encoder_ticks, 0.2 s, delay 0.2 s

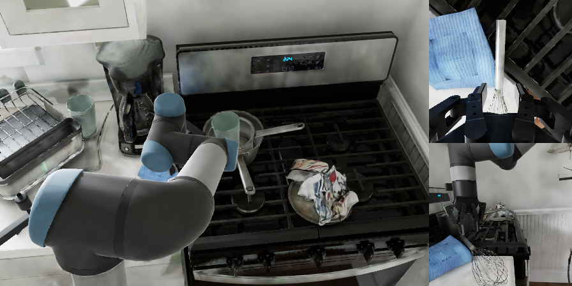R joints -179 -77 111 -125 -90 33, 517 147 107, 0 0 -100, -53 -85 0, 40. Camera -186 -107 1103, 64 13 -76, 20 -98 0
16,1175,3315,628,1024,2426,40

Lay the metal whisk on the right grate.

19,1198,3324,596,1024,2429,40
